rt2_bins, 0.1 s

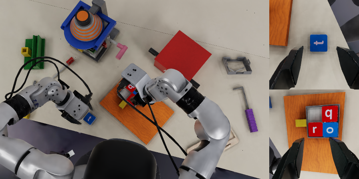R 261 1 83, 1 35 -94, 86 -48 -17, 39. L 177 155 30, -24 -54 -81, -91 42 -1, 52. Camera 85 -28 911, 23 5 -97, 21 -98 0

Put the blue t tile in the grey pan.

0 128 128 128 128 128 128 135 128 127 124 128 128 128 91
